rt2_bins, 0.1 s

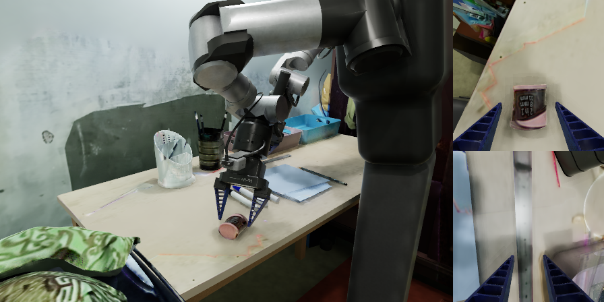R 409 -109 43, 33 11 -94, 91 -29 28, 40. L 218 316 37, -10 57 -82, 98 17 0, 74. Camera -187 873 435, 58 -75 -32, -80 -60 -1

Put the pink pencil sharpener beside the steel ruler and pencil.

0 128 127 130 128 128 128 156 128 128 127 128 128 128 72
